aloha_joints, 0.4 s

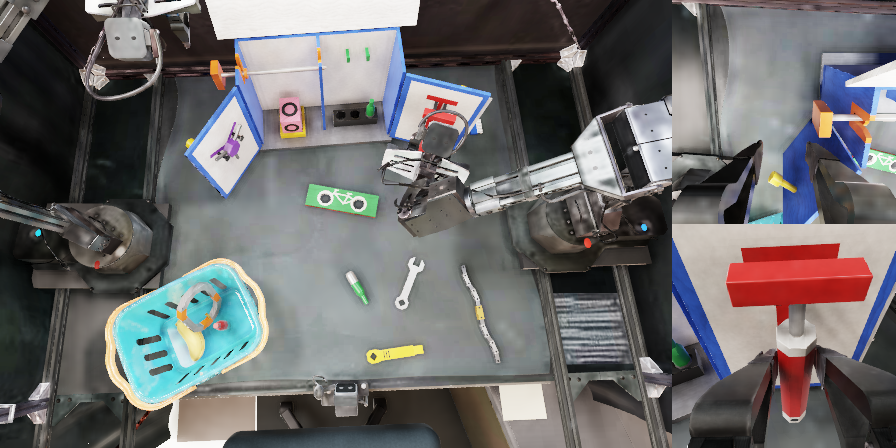R joints 5 13 28 121 -93 -44, 164 -183 151, 89 -31 -34, -33 -94 0, 22. L joints 55 -4 -8 0 101 140, 275 264 293, 0 -1 -100, 4 -100 1, 32. Camera -182 14 814, 25 -1 -97, -5 -100 -1
[0.959, -0.069, -0.134, -0.001, 1.761, 2.441, 0.50, 0.084, 0.231, 0.495, 2.103, -1.631, -0.760, 0.34]

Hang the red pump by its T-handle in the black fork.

[0.959, -0.069, -0.134, -0.001, 1.761, 2.441, 0.51, 0.064, 0.211, 0.523, 2.076, -1.602, -0.767, 0.16]
